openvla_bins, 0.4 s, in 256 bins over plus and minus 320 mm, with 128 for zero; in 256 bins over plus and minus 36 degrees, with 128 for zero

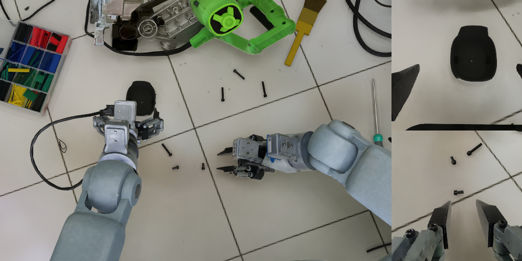R 56 68 1297, -68 12 72, 6 -97 22, 30. L -140 -50 1300, 3 -51 86, 100 4 -1, 101. Camera 1330, 0 -23 -97

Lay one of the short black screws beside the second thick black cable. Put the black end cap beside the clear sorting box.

125 129 131 127 128 120 72 130 126 132 126 129 130 255
